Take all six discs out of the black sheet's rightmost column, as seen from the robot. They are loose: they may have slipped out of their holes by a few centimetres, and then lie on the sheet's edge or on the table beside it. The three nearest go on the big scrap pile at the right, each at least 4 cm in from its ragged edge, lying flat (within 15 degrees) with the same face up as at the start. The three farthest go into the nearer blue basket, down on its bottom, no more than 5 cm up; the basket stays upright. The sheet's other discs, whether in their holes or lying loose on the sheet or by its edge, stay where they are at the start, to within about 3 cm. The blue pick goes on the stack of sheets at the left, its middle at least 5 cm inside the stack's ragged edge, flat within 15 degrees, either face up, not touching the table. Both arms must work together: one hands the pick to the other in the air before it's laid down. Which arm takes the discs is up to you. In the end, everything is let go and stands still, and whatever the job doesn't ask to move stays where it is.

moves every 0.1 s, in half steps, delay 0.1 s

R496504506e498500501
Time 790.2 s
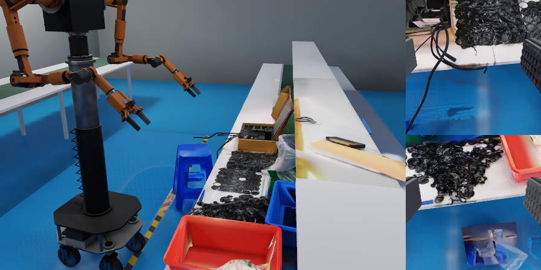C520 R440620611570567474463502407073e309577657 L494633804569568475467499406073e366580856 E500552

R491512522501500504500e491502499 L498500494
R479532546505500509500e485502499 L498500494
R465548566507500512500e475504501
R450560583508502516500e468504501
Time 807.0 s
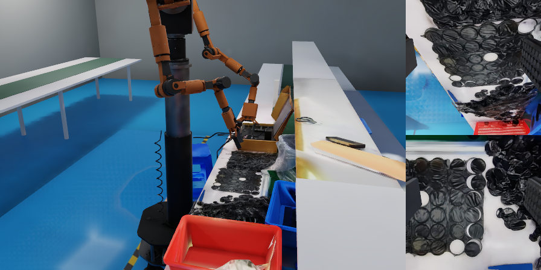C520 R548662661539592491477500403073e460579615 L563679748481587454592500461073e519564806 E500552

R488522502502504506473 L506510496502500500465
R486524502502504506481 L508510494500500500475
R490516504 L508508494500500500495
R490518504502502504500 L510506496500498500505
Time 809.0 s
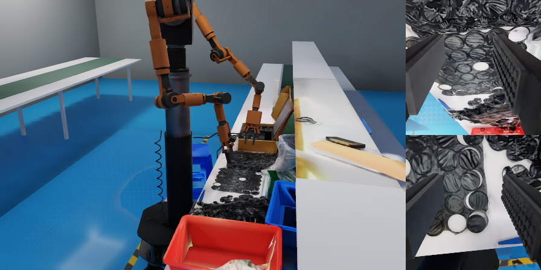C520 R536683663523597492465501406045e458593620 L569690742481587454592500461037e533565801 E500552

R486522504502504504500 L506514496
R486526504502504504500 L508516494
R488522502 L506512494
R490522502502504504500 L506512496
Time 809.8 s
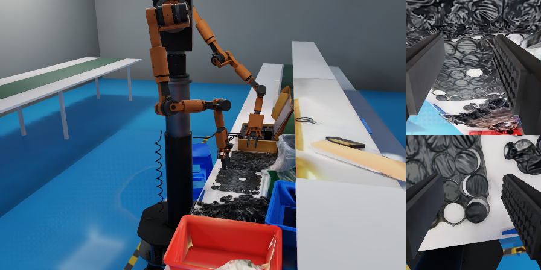C520 R531692664516598494460501408045e458601621 L572695741481587454592499461037e535570799 E500552

R486522504502504504500 L506512494
R486528504502504504500 L508516494
R490520504 L506512496
R488520504502504504500 L506512496
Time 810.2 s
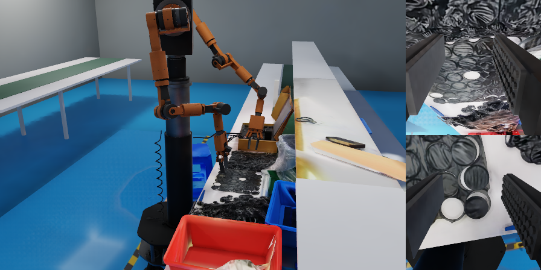C520 R528696665513599495458501409045e457605622 L574697740481587454592499461037e536573799 E500552

R486524504502504506500 L506514496
R486528504502504506500 L506516494
R490520504 L506512496
R490520502502502504500 L506512496
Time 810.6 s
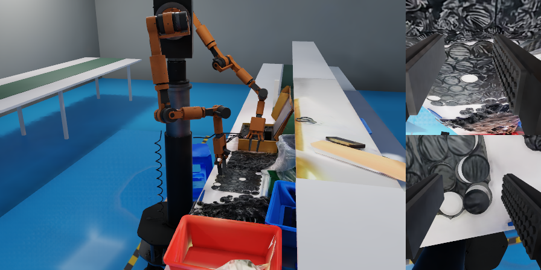C520 R525701666510599496455500411045e457609622 L575699739481587454592499461037e536576798 E500552

R486522502502504506500 L506512494
R486526504502504504500 L508514496
R490522504502504504500 L506512496
R490518502 L504510496
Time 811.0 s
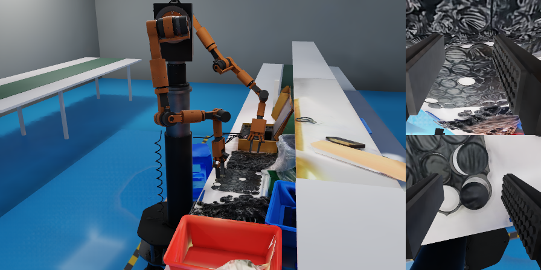C520 R522705667506600497453500412045e456613623 L576702738481587454592499461037e537579798 E500552

R490518502502502502500 L504510496
R492516504502502504500 L504510496
R492516502 L506510498
R494512502500502502500 L504508498
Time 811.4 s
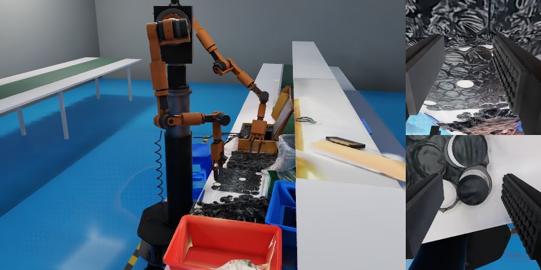C520 R520708667504600498452500412045e456616623 L577703737481587454592499461037e538581798 E500552

R494514502 L504508498
R496508502502502502500 L502506498
R496510502 L504506498
R496508502 L502504498
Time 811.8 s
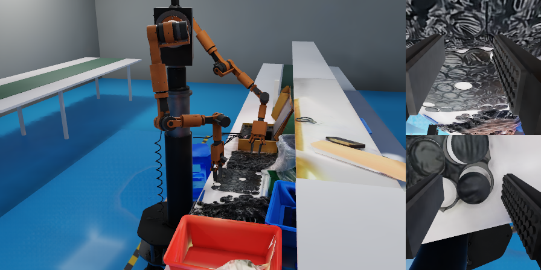C520 R520710668503600499451500413045e456618623 L578704737481587454592499461037e538583797 E500552

R494510500500502502500 L502506498
R494508500 L502506498
R496508502500502502500 L502506498
R496510502 L504506498
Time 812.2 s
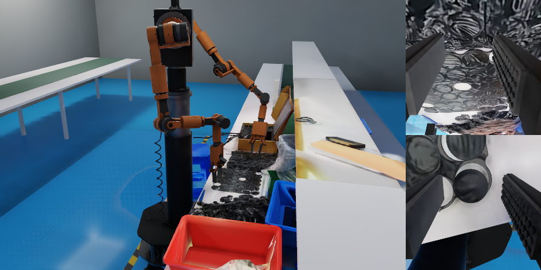C520 R519712668501600498450499414045e455619624 L578705737481587454592499461037e538584797 E500552

R496510502502502502500 L504504498
R494510502 L502506498
R496510502 L502508498
R496508502500502502500 L502506498
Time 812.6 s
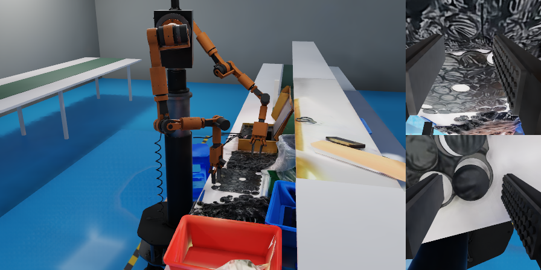C520 R518713668500600499449500414045e455621624 L579706736482587454592499461037e539585797 E500552

R496508502 L504504498
R498506500 L502504498
R498502500
hold
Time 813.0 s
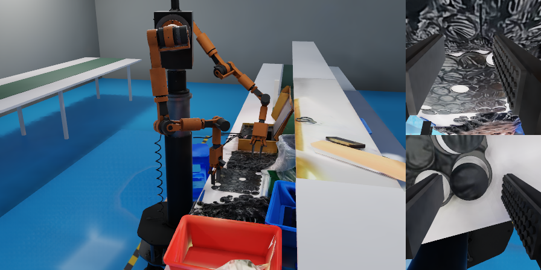C520 R517714668499600499448499414045e455622624 L579706736481587454592499461037e539585797 E500552

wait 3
R500512502
R500518504
R500516504
R500514504
R500512504
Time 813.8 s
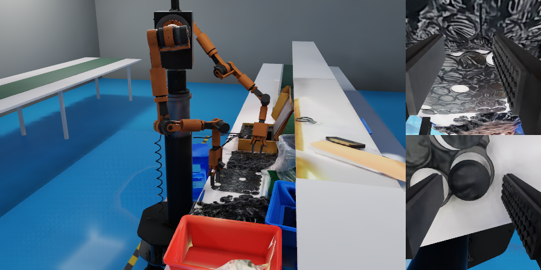C520 R516717669499600500448499415045e455622625 L579706736481587454592499461037e539585797 E500552

R500512504
R500512504
R500510502
R500510502
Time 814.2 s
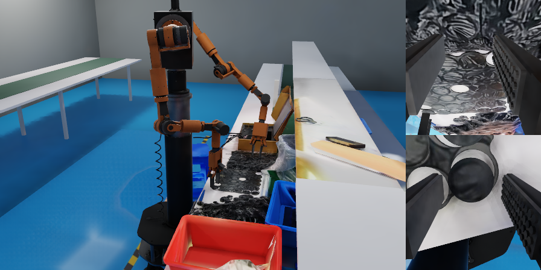C520 R516720669499600500448499415045e455622625 L579706736481587454592499462037e539585797 E500552

R500506502
hold
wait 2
R502504500
R506506498
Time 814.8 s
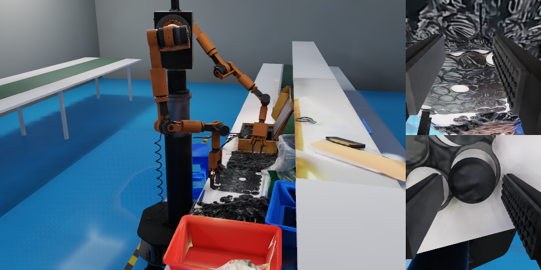C520 R516721669499600500448499415045e456622626 L579706736481587454592499461037e539585797 E500552

R506506498
R502506500
R500506500
R500504500
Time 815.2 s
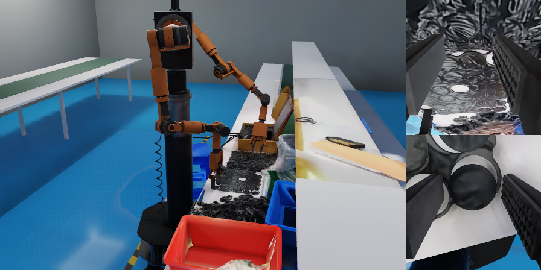C520 R517722669499600499448499415045e456622626 L579706736481587454592499461037e539585797 E500552

R500504500
hold
hold
R500502500
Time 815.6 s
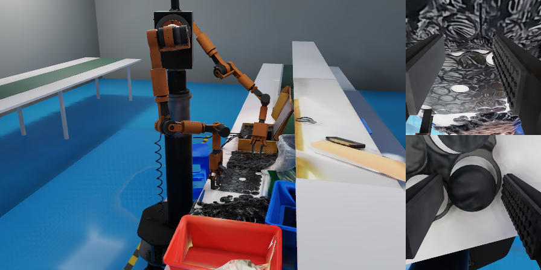C520 R517722669499600499448499415045e456622626 L579706736481587454592499461037e539585797 E500552

R500504500
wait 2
R500504500
R498504500
R500502500
R500504500
R500504500
hold
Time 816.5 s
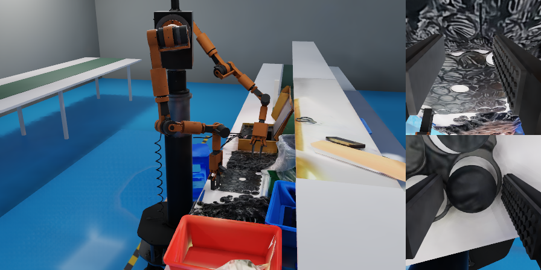C520 R517723669499600499448499415045e456622626 L579706736481587454592499461037e539585797 E500552

R500504500
hold
hold
hold
R500504500
R500504500
R500500500
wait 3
R500502500500500500484
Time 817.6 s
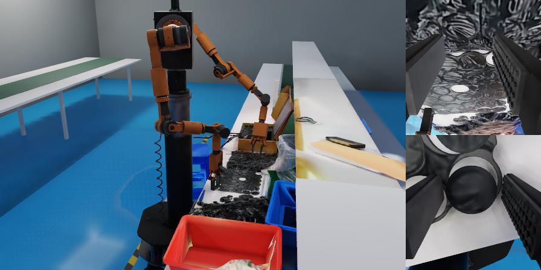C520 R517723669499600499448499415045e456622626 L579706736481587454592499461037e539585797 E500552

R500502500500500500484
R500500500500500500489
hold
hold
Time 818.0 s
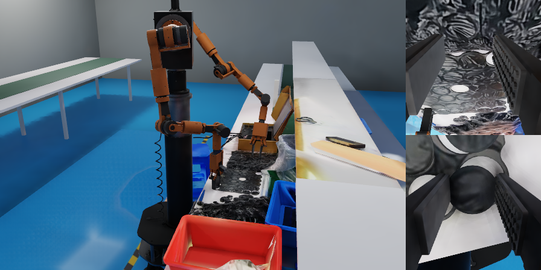C520 R518723670499600500448500415034e456622626 L579706736481587454592499461037e539585797 E500552

hold
R498488500500500500506
R498476500
R500438500
R500402500
R498442498
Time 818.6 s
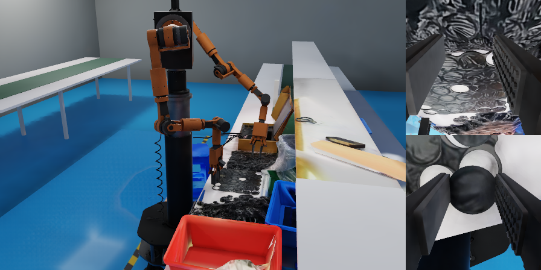C520 R517709670500600500448500414034e456622625 L579706736481587454592499461037e539585797 E500552

R500488498
hold
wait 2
R502508484e502500484
R508522440500502502500e510496450
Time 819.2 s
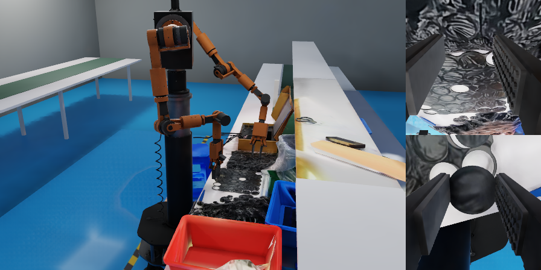C520 R517708669499600500448500414034e456621621 L579706736481587454592499461037e539585797 E500552

R520536382500508506500e518486412
R532536334500514506500e526474382
R542524304498520502500e524460366
R548508296498524498500e520448368
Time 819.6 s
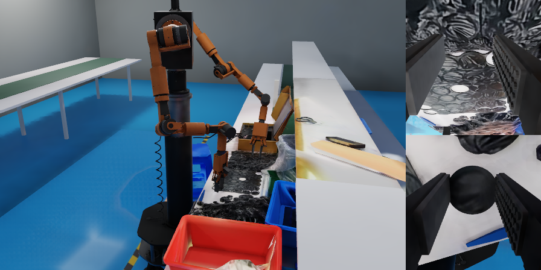C520 R523715637496600500440498420034e460616602 L579706736481587454592499461037e539585797 E500552

R550490304498526496500e516444382
R544478340500522494500e510450410
R532482398500514496500e506466444
R512492458e504488478
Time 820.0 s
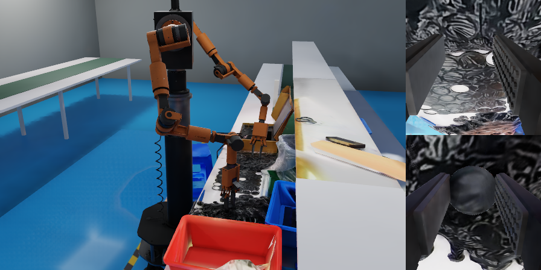C520 R532712603499600500428499431034e462607582 L579706736481587454592499461037e539585797 E500552

R504498494
hold
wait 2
R500512500
R500524500
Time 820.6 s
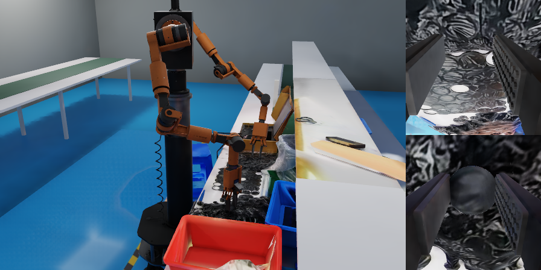C520 R532713602499600500428499431034e463606581 L579706736481587454592499461037e539585797 E500552

R500526502
R500524502
R500520500
R500518500
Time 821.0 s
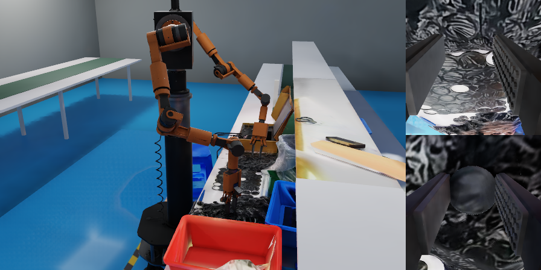C520 R532718603499600500428499431034e464607582 L579706736481587454592499461037e539585797 E500552

R500510500500500500514
R500504502500500500512
R502502502500500498509
hold
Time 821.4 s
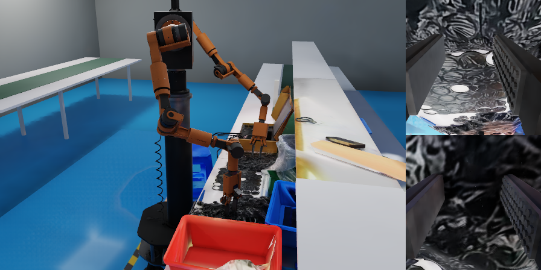C520 R533719603500600500428500431045e464608583 L579706736481587454592499461037e539585797 E500552

hold
hold
R500488500
R500474500
R504438518
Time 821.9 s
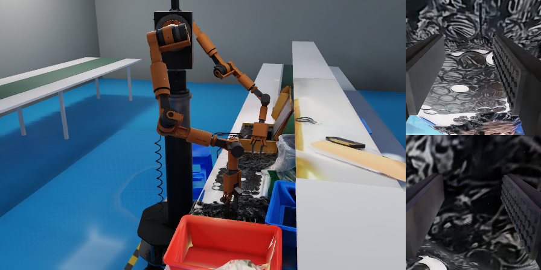C520 R533716603500600500428500431045e464607582 L579706736481587454592499461037e539585797 E500552

R510408538
R506446524
R504488504
hold
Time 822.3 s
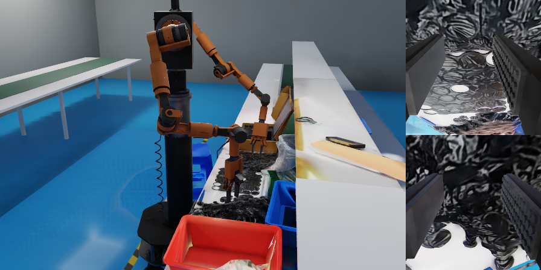C520 R534704609500600501428501431045e464607582 L579706736481587454592499462037e539585797 E500552

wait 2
R506512520500504502500e510512518
R524536576500514502500e532540562
R544554648502524500500e556562614
R556554700502528500500e570566652
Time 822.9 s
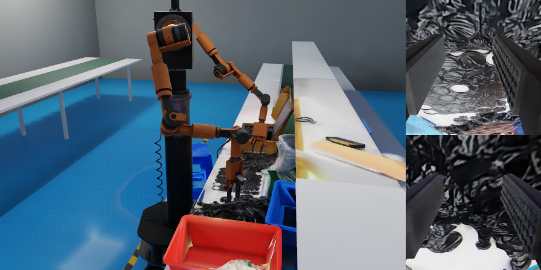C520 R538711623498600500420499440045e470612594 L579706736481587454592499461037e539585797 E500552

R554538712502524500500e574552662
R546518688500516498500e562530644
R528504628500510498500e540514596
R512498556e516504540
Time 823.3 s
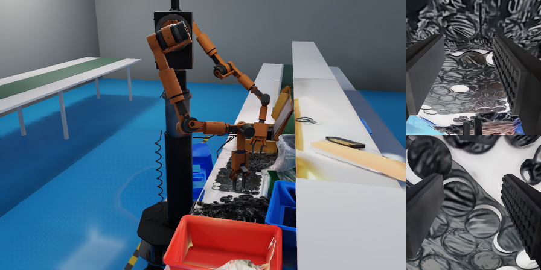C520 R547716661500600501413500451045e481620619 L579706736481587454592499462037e539585797 E500552

R502500510
hold
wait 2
R502510498
R502516498
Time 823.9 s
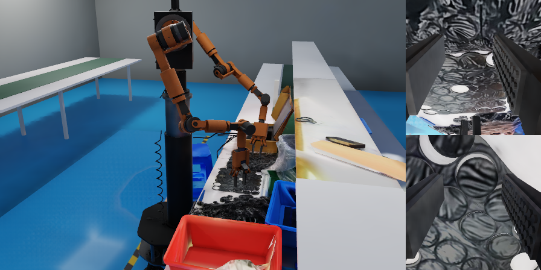C520 R548717662499600500412500452045e483621623 L579706736482587454592499462037e539585797 E500552

R500514500
R500510500
R502510500
R502512500
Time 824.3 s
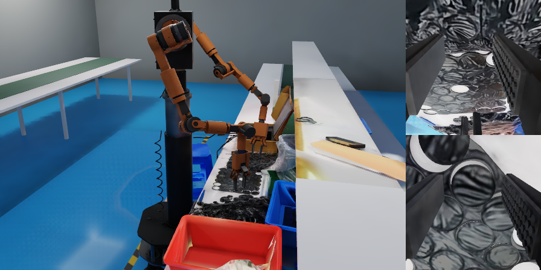C520 R548719661499600500412499452045e483621623 L579706736482587454592499462037e539585797 E500552

R502512502500498502500
R500508502
hold
hold
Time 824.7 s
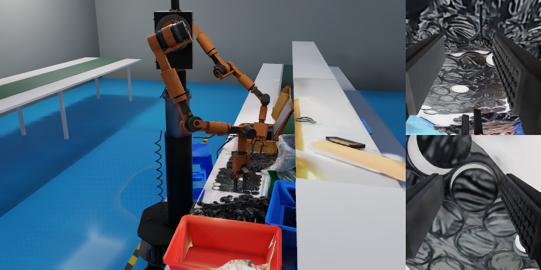C520 R548721661498600500413498451045e484621623 L579706736482587454592499462037e539585797 E500552

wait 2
R498506498
R496512498
R496512498
R500508498
